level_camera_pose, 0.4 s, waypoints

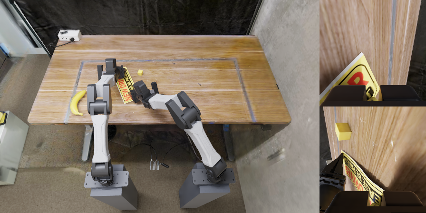R -168 950 679, -39 57 72, 24 82 -52, 0. L -206 950 860, 3 60 80, 1 -80 60, 0. Camera 965, 1 85 52, 100 -2 0
R458738420461557572524582448000 L449738465503560580501420560000

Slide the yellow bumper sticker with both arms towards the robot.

R465742412465563569526578443000 L448742457503563577502422563000
